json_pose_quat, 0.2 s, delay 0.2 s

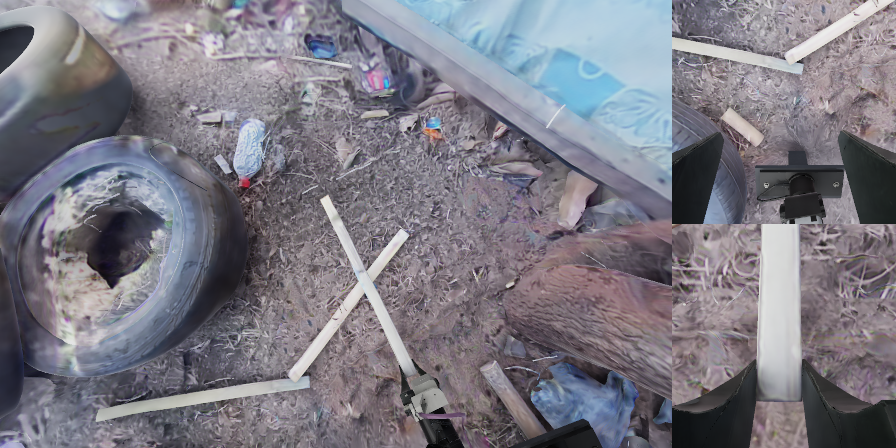R 248 -23 75, 83 5 -56, 10 -99 5, 30. L 278 280 406, 49 0 -87, 2 -100 1, 87. Camera 494 36 719, 21 -2 -98, -33 -94 -5
{"right": {"position": [0.248, -0.023, 0.075], "rotation": [0.001, -0.881, -0.056, -0.469], "gripper": 0.030}, "left": {"position": [0.278, 0.280, 0.406], "rotation": [0.001, 0.968, 0.008, 0.252], "gripper": 0.087}}

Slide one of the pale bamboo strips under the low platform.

{"right": {"position": [0.296, -0.045, 0.083], "rotation": [-0.068, -0.856, 0.105, -0.501], "gripper": 0.000}, "left": {"position": [0.279, 0.280, 0.406]}}
